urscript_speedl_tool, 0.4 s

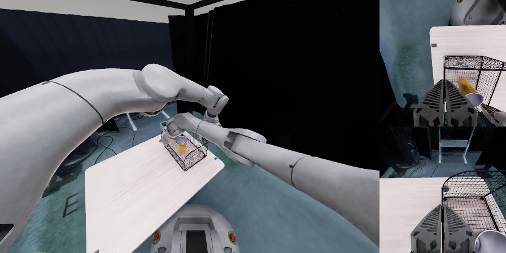R -190 599 566, -35 82 46, 80 0 61, 5. L 87 539 541, -14 97 19, -79 0 -62, 4. Base. Camera 693, 0 62 79, 100 0 0

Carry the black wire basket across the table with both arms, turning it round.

speedl(in_tool([-0.011, 0.000, 0.017, 0.00, 0.00, 0.00]), a=5) # right
rq_move(255) # right
speedl(in_tool([0.004, 0.000, 0.021, 0.00, 0.00, 0.00]), a=5) # left
rq_move(255) # left
set_base([0.000, 0.000, 0.000])
